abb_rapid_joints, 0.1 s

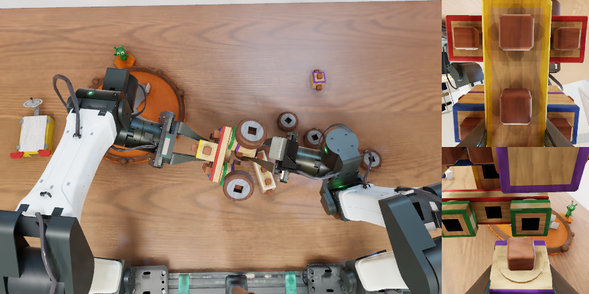R joints 16 93 18 61 -57 -28, 266 -30 152, 28 95 -13, 93 -24 27, 31. L joints -8 91 66 -68 68 -68, 244 69 222, -12 -91 -40, 92 -25 29, 31. Camera 23 33 887, 32 0 -95, -1 -100 0
T_ROB_R: MoveAbsJ [16.4,93.0,18.3,60.6,-57.4,-27.5], vmax, fine, tool0;
T_ROB_R: g_MoveTo 30.8;
T_ROB_L: MoveAbsJ [-8.2,91.5,66.3,-68.2,67.5,-68.2], vmax, fine, tool0;
T_ROB_L: g_MoveTo 31.2;

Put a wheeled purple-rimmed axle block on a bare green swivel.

T_ROB_R: MoveAbsJ [16.3,93.0,19.9,60.6,-57.4,-27.4], vmax, fine, tool0;
T_ROB_R: g_MoveTo 0.0;
T_ROB_L: g_MoveTo 0.0;
